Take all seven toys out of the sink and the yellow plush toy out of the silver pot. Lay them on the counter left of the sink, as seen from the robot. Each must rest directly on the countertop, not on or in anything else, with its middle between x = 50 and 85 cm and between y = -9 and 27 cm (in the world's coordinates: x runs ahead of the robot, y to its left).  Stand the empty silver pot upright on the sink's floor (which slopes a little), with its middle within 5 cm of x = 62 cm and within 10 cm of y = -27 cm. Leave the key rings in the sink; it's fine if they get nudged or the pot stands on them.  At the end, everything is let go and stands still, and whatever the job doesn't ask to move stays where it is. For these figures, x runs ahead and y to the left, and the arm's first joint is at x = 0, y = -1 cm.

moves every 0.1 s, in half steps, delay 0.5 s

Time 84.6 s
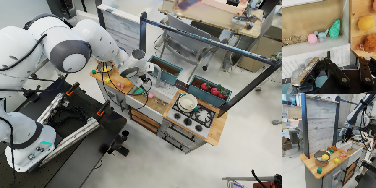C558 R505710412506597523424489564054e439569342

R537548469502488490500
R533548481502492490500
R527544493501494493500
R520542502501494493500
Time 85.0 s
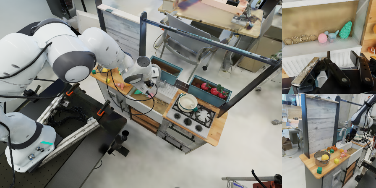C558 R511712403507596525421490560054e443571336

R516538506499494494500
R511534506499494494500
R510530504499494494500
R510526502499496494500
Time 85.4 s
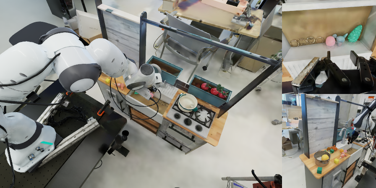C558 R517719397508596527419491557054e447577332

R510524502499496494500
R510524502499496494500
R506520504499496494500
R502516506499496494500
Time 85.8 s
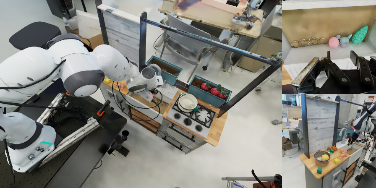C558 R519723397508596527418491556054e449581331

R501512506498496494500
R499510507498496494500
R499508507498496494500
R496508506498496494500
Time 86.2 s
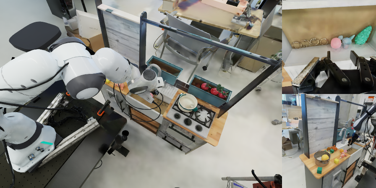C558 R521725396509596528418491556054e449584331

R498508505
R497506503
R499504503
hold
